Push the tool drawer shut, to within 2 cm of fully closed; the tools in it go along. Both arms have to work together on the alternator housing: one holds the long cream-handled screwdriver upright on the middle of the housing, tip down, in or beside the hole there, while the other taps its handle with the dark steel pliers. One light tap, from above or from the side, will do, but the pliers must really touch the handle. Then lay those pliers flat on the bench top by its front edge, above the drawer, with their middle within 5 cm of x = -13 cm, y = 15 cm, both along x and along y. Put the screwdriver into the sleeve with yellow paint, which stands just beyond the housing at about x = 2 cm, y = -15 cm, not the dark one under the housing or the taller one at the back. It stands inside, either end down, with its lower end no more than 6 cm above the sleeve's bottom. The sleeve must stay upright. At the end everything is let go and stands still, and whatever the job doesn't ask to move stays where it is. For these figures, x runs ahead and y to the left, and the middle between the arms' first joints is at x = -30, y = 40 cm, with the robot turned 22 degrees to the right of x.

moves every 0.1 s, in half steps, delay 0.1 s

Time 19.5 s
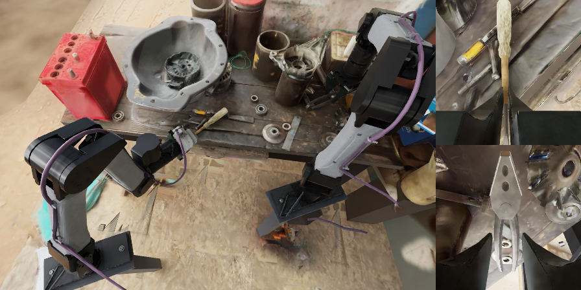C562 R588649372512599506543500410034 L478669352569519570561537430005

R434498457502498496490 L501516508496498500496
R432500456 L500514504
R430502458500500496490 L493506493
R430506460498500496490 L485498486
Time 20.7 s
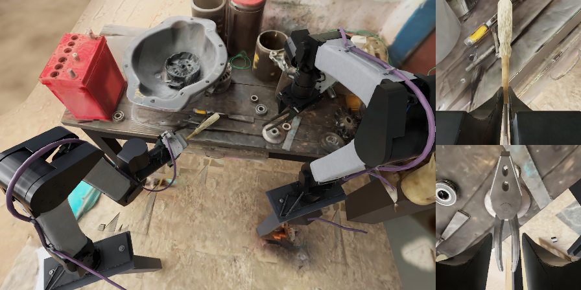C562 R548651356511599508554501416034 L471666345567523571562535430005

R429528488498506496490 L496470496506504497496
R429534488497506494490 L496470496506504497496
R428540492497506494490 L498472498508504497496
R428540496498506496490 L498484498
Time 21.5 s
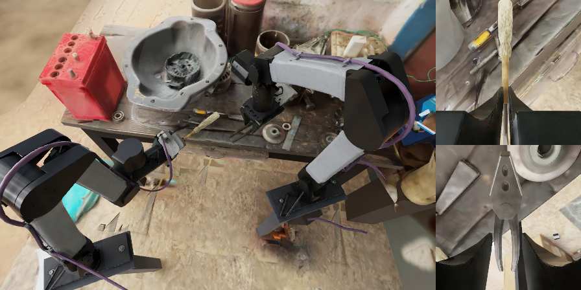C562 R523660352511599507556500417034 L470663344569520570561536429005

R474572499499506494490
R495574491495506491490
R507552491497504492490
R507532493497502494490
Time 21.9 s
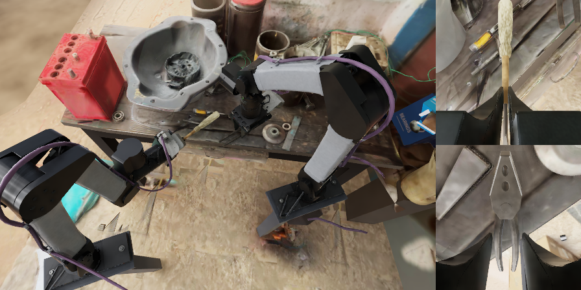C562 R517670352511599508555500416034 L470662344569520570561536430005

R507518495499500494490
R504516496
R504516496
R504516496499500494518
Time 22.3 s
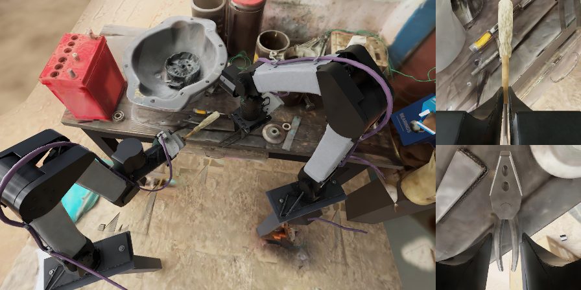C562 R517671352511599507554500416034 L470662344569520570561536430005

R506516497499500494518
R506510497498500496517
R508510497
R506508497
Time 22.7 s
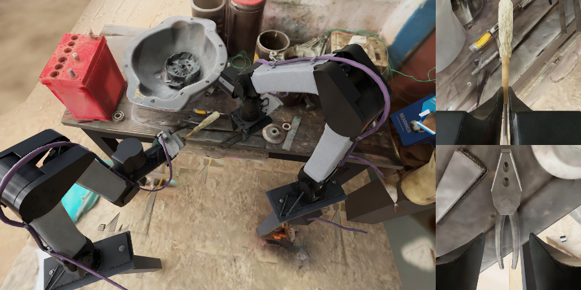C562 R517672352513599507554499416051 L470662344569520570561536430005

R504506498
hold
hold
hold
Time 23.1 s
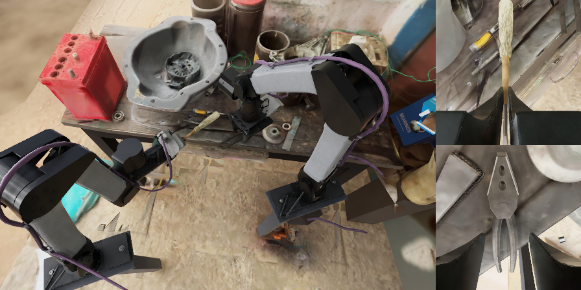C562 R518673351514599507554498416051 L470662344569520570561536430005

R500476500
R500454500
R491428505497492510500
R474404515496482522500
R466398516493474531500
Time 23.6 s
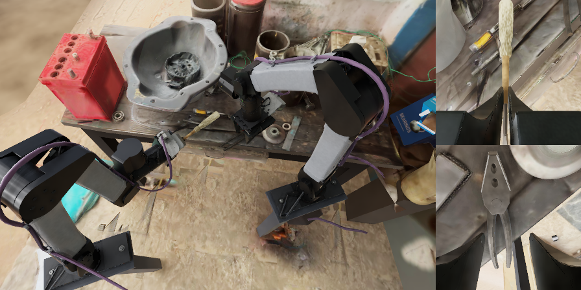C562 R520669349517599502555492417051 L470662344569520570561536430005

R464402516488472535500
R467410510484470536505 L513498493494496495496
R465410506484468536505 L526494485491494491496
R465412504482466538500 L543486476486490482496
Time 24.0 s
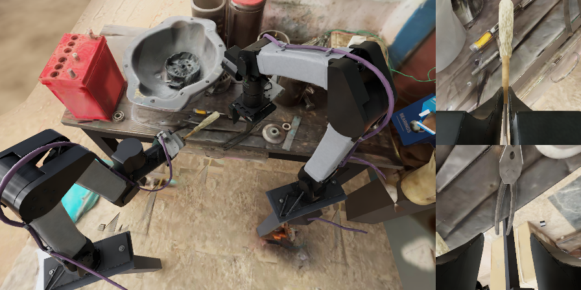C562 R517657351506600495565493425054 L470662344568520570562536430005

R465416504482466538500 L560482468482490478496
R471442505487474529500 L562480466479486474496
R477464504494484521500 L564478471479482474496
R484476500496492516500 L563470477479480472496
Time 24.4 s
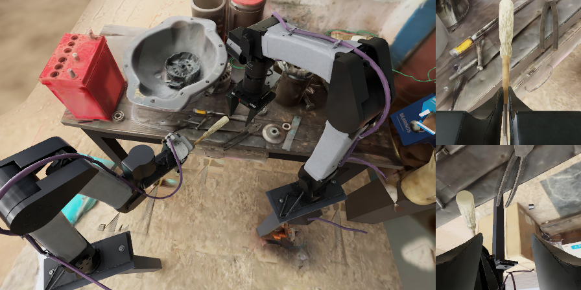C562 R514648352496599488575495434056 L478661338569520570565526429005

R488478503497496512500 L566464481481480468496
R489480505499498510500 L566460483484478466496
R489480507499500510500 L568462481481478468496
R489496505499500508500 L545470491486482476496
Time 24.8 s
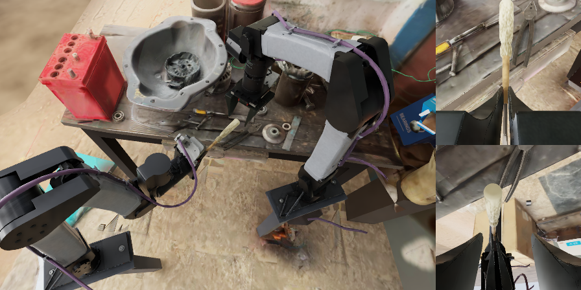C562 R513647351492599486578497437056 L489659332566520572572509431005

R492514499 L526472503494486481496
R494532495 L511476511497490488496
R497546492 L513480507499494492496
R502550484 L515480506501498492496
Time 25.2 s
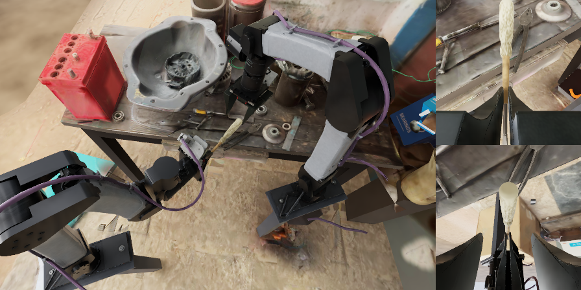C562 R511648353489599487578501437056 L492658331563520575577502436005

R502538484 L517478506503498492496
R502532482 L514482502501500494496
R502530484 L510490499
R502532484 L504494500
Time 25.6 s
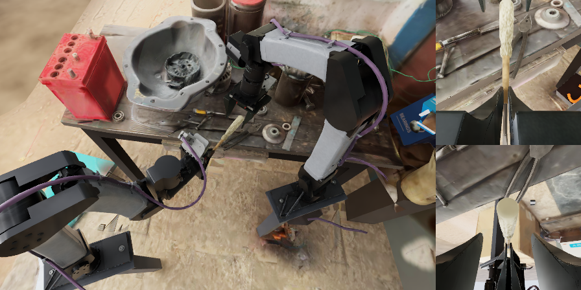C562 R512652352489598487578500437056 L493656331562518576577500437005

R502532484
R500532484
R500532482
R500528484
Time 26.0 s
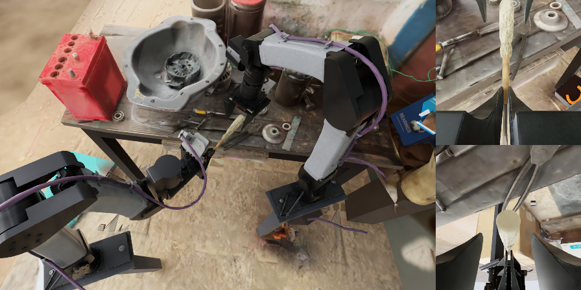C562 R512655352489599487578501437056 L494655331562518576577499437005

R500522482
R500518484
R500516484
R500516484
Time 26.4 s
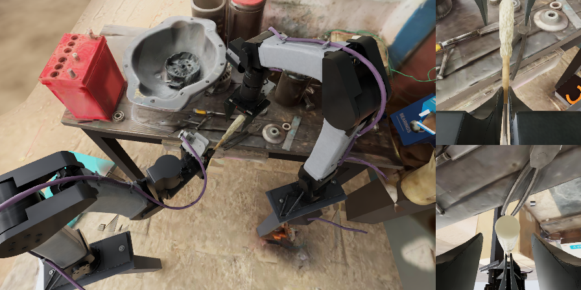C562 R512657352489598487578500437056 L494655331562518576577499437005

R500516484
R500514484
R499510488
R499506494
R500504496
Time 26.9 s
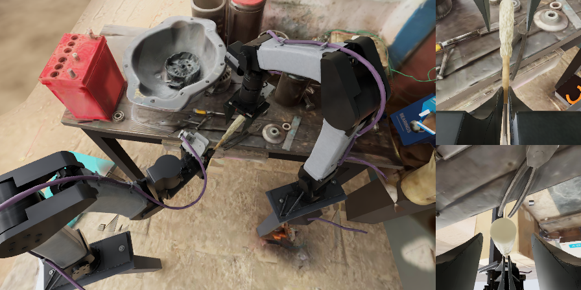C562 R512658350490598485578499437056 L494655331562518576577499437005

hold
hold
hold
hold
R496502502502500500488
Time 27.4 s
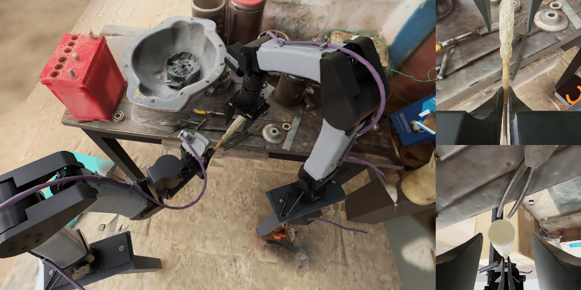C562 R512658350490598485577498437056 L494655331562518576577499437005

R493506505502500500488
R496506504500500500460
R498504502498500500460
R500500502500500500469
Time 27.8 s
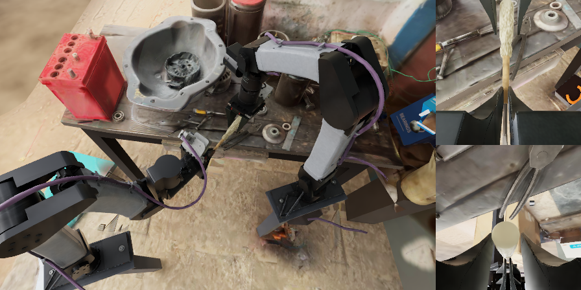C562 R511659350490598485577499437027 L494655331562518576577499437005

R500498502500500500478
R500498502500500500478
R500500502500500500478
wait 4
L500500500502500500540
L500500500502500500540
L500502498500500500532
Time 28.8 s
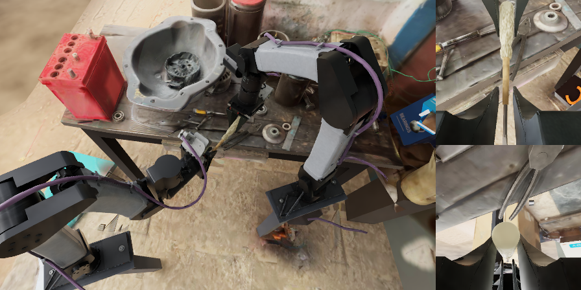C562 R511660350490598485577498437022 L494655331563518576577499437015

R500494502 L498510498498500502505
R498494502 L498510498
R498494504 L498508498
R498494504 L498508498
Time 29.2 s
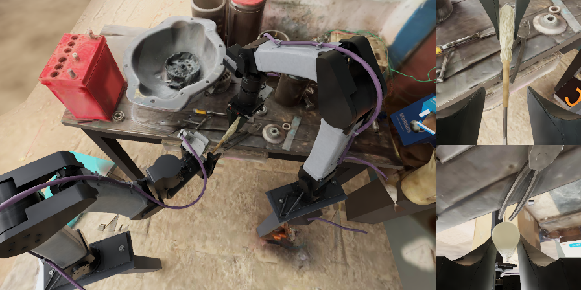C562 R511660350490598485577498437022 L494654332563516576577499437047

R498494504 L498508498
R506486515506500499490 L498508498
R517478526511500495490 L498508498
R531460544519498490490 L498508498
R546448555524498484490 L498508498
R545452553526498487490 L498508498
R545442551529492489490 L498508498
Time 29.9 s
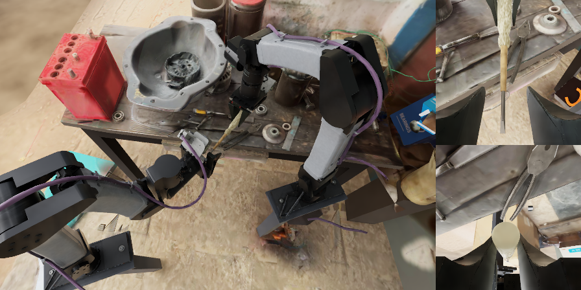C562 R514655355494599490578498437022 L494654332563516576577499437047

R547430545534488488490 L498508498
R549422546535486490490 L498508498
R549414546539484490490 L504508504497504506500
R552412542540482488490 L509510511495508510500
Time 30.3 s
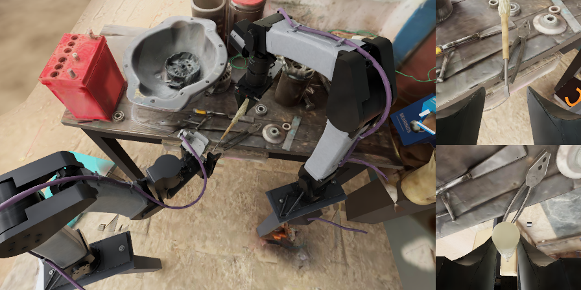C562 R518647361499600503581503441022 L494655331563517576577499437047

R548420535536482488490 L516502516495508506500
R550418536536482488490 L527488529496512504508
R554416536538482486490 L530490537493516507508
R551422534536484488490 L530490537493516507505
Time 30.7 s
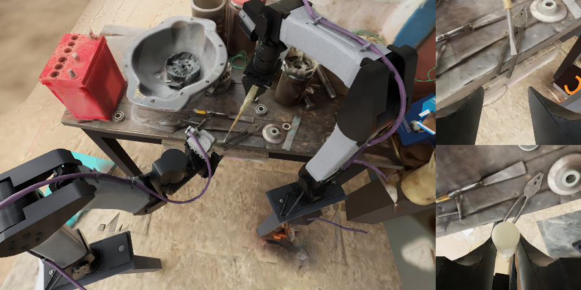C562 R523635366501598519586509450022 L496658333564527572574500433053

R553416534536482488490 L534488536495520508505
R555414532536482486490 L537496534493522509505
R553418532534484486490 L533500534493520509500
R553414530536482486490 L535498534493520509506
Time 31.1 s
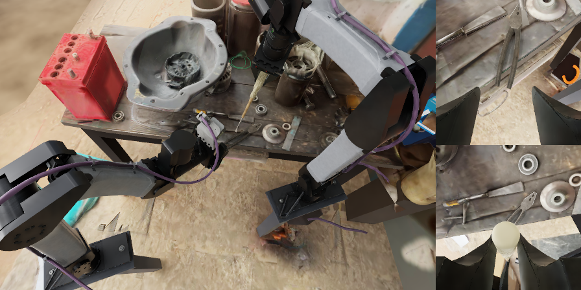C562 R529624371501594534590514459022 L500659338568536564569500427059

R555412530536482486490 L536498536493522509505
R551418528534484486490 L532496536495520508500
R551412532538484486490 L532496538495520508505
R551410534540482486490 L534498538493522511505
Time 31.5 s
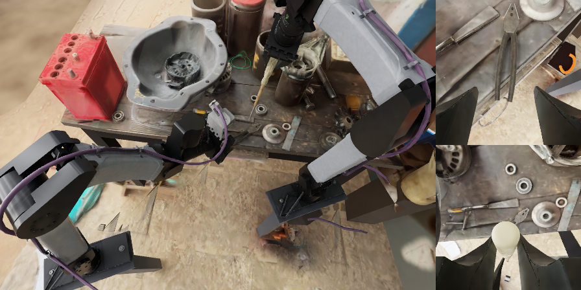C562 R534614375501588548594515470022 L504660342570545555562499422065

R549416529536484486490 L532496536495520510500
R553414528538484486490 L523490529500514502500
R555412530540482486490 L512490517502510498500
R550422525534484488490 L505496513502506498500
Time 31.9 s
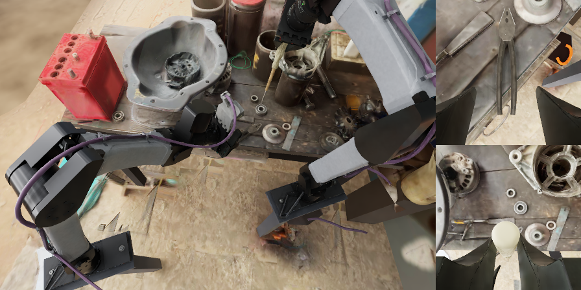C562 R538604380499580561597516480022 L508661345572551548556498417069

R546420523534480488490 L503498512
R545420529538478488490 L503498512
R538434522531482489490 L502498514
R540438518534478488490 L501498512
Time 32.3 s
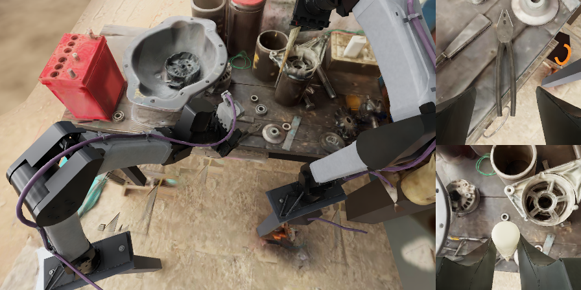C562 R547593387498566575599514491022 L509660346573551546554498416069

R544438525536476488490 L501498508
R536456516527480489490 L502498502
R533482514522478486490
R528492519521478488490
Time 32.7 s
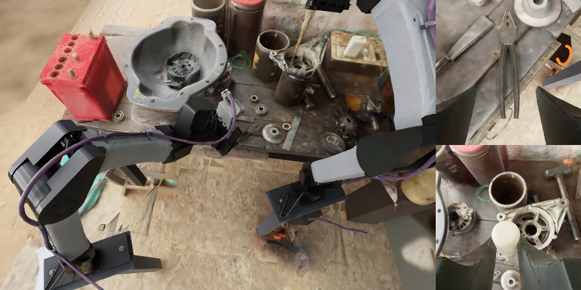C562 R553583392495552585599511499022 L509660347573550546554498416069

R532494522521480488490
R519498508513484491490
R514496503513484493490
R514494503515486494490
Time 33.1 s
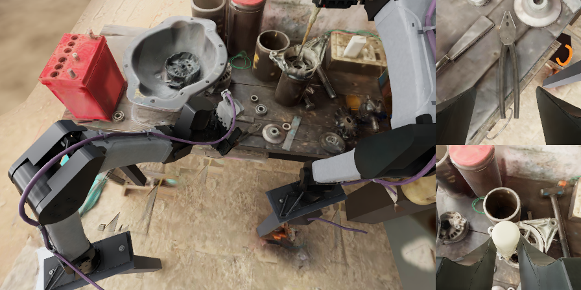C562 R558582398489543590599506509022 L509660347573550546554499416069

R518492504515488494490
R514494502511488495490
R512494501511490495490
R512496503511490495490
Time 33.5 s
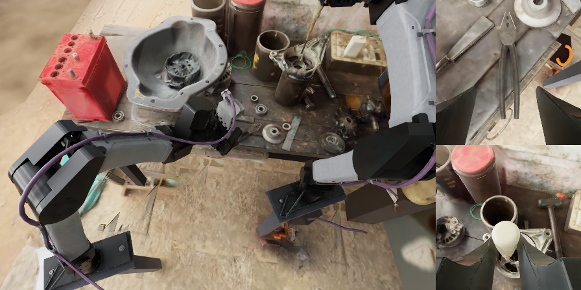C562 R560580400486537592599504514022 L509660347573550546554499416069

R514498503511492495490
R512498501510492497490
R508498497506494497490
R505500492
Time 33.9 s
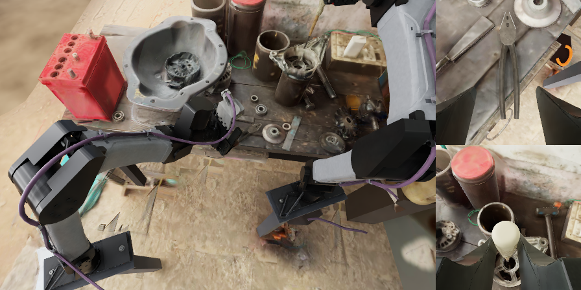C562 R562580402483532593598502518022 L509660347573550546554499416069

R503498490
R505498490
R505498490
R505498492
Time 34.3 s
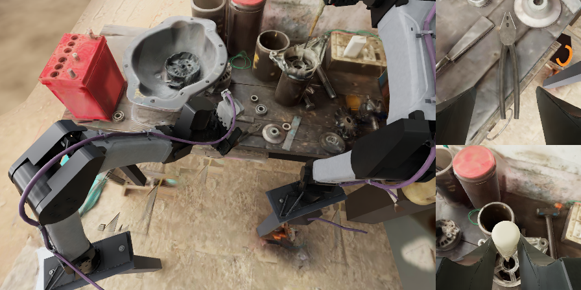C562 R562580402482532593598501519022 L509660347573550546554499416069

R502498496
hold
hold
hold
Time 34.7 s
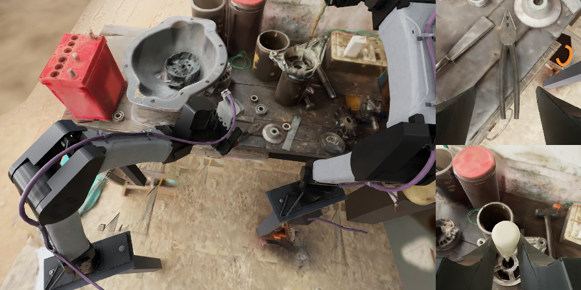C562 R562580401482531593598500519022 L509660347573550546554499416069

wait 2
R502514500 L506514503
R502528502 L512528503500496500500
R502548502 L512546503
R502560504 L510552503
R504560502 L508550499
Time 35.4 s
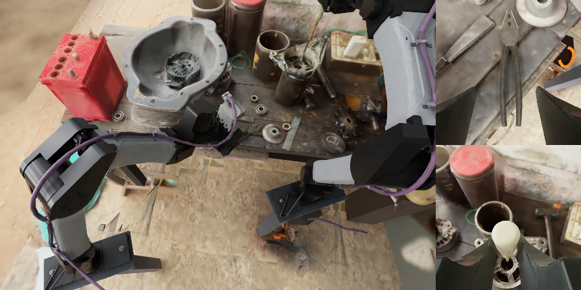C562 R562585402482530594598500519022 L510665348573549547555499416069

R504554502500500502490 L504548496
R504540502 L501532494
R502532500 L499520492
R502526500 L499510492
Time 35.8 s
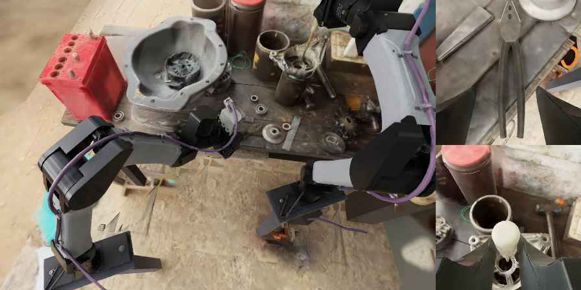C562 R563594402482530594598500519022 L511671349573549548555499416069

R502524502 L499510492
R502514500 L499510492498498502460
R500506500 L499510490498498502460
L497510492498498502460
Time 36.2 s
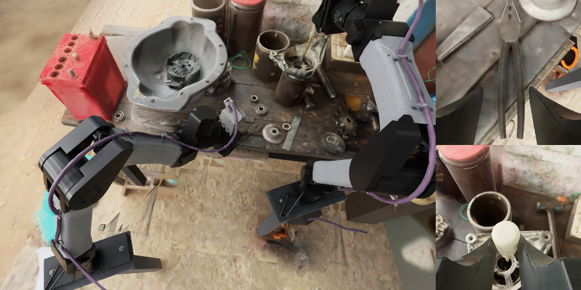C562 R564597403482530594598501519022 L511671349573549548555499417043

L495510493498498502466
L495510493498500502466
L495510493498500502466
L495510493
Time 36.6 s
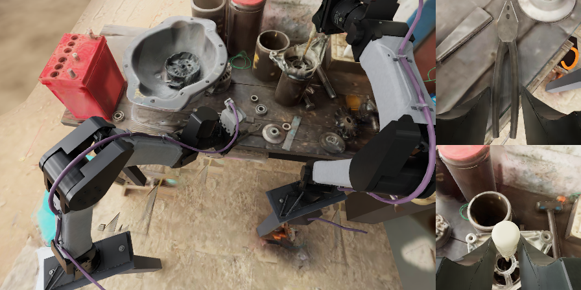C562 R564597403482530593598501519022 L512671349573549548556499417034

L495510493
L495510493
L494510495
L498484498
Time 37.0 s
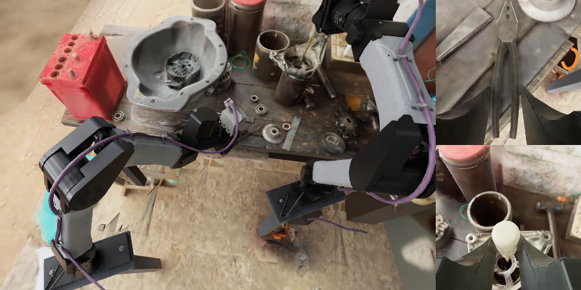C562 R564597403482530593598501519022 L512671349573548549556499417034

L502458498
L513428509500498500490
L527400525507498493490
L538382536513498487490
L549360550522496478490
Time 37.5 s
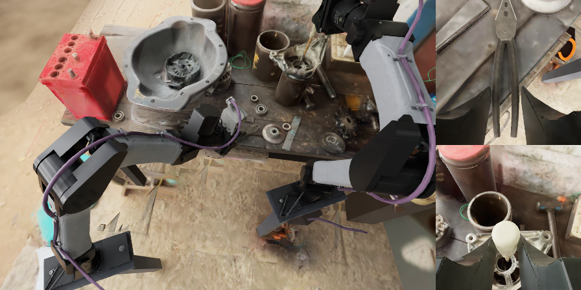C562 R564597403482530593598501519022 L510670347570555545556497417034

L547362549525496477490
L545368547525496477490
L551354554527496473490
L547360549525498475490
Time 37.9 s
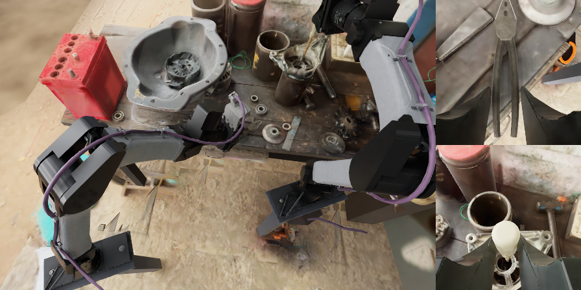C562 R564597403482530593598501519022 L512667349569555547558497419034

L545364545525498475490
L547360547527498475490
L544368543525498477490
L554346556529496471490
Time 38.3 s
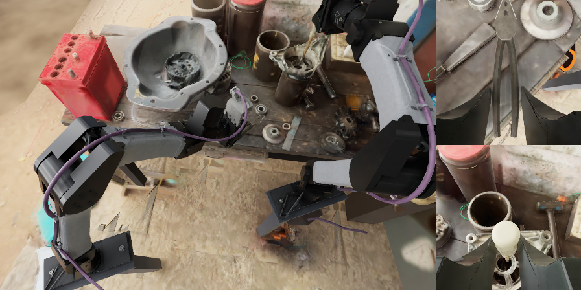C562 R564597403482530593598501519022 L514663351570552549559497419034

L547358549527496473490
L552348556527494471490
L545368545525496475490
L551358552527496473490
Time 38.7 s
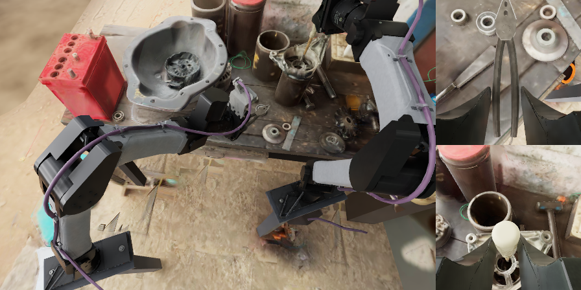C562 R564597403482530593598501519022 L518655355571546553561498421034

L554354556527494473490
L547364549525496475490
L549356552525494473490
L549354552527494473490
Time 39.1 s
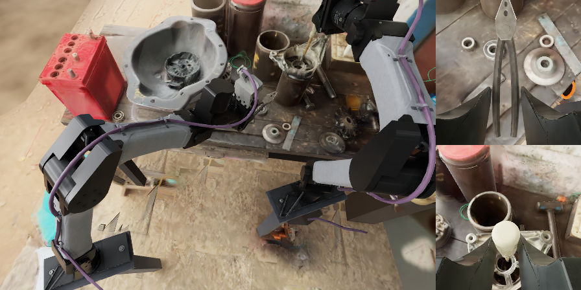C562 R564597403482530593598501519022 L523648360572540557562498422034

L543366545525494475490
L543358547525494475490
L547350551527494473490
L539358545525494475490
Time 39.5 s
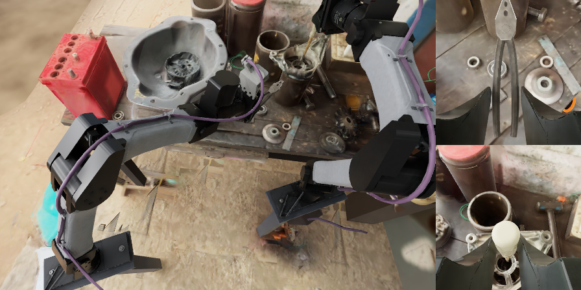C562 R564597403482530593598501519022 L527641365572534560564499423034

L536356540525494475490
L529370533523496476490
L532368536525496477490
L530368535525494477490
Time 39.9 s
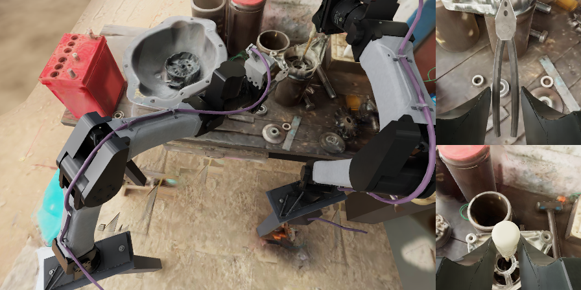C562 R564597403482530593598501519022 L531635369572528563566499425034

L531364533525494477490
L527366529523496476490
L523370527523496476490
L520374524520496478490
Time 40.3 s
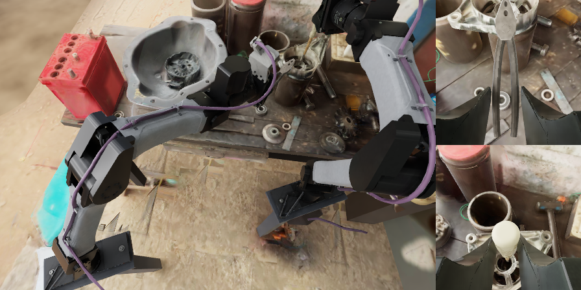C562 R564597403482530593598501519022 L534631372572524565567499426034

L518378522520496478490
L518378520520498478490
L518376520522498478490
L518376520522498480490
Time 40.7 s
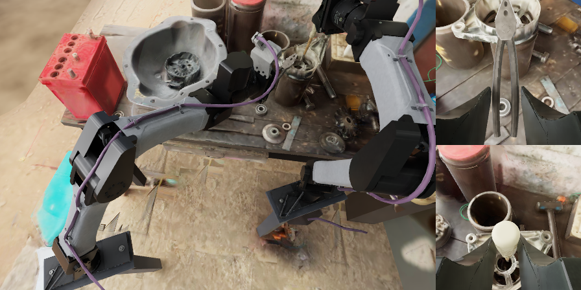C562 R564597403482530593598501519022 L535629373571522566568499427034

L514380516520498480490
L511386513520498482490
L509390511520498482490
L509390511520498482490
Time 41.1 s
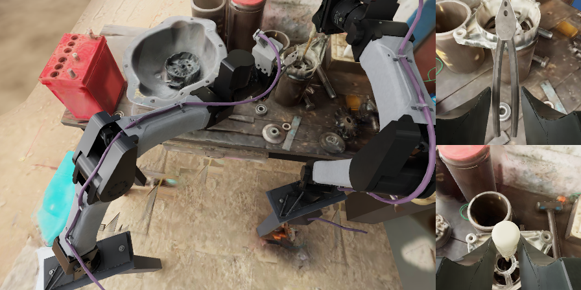C562 R564597403482530593598501519022 L536627374571521567569499427034

L509390511520500482490
L509390509518500482490
L507398509518500484490
L505418507513500487490
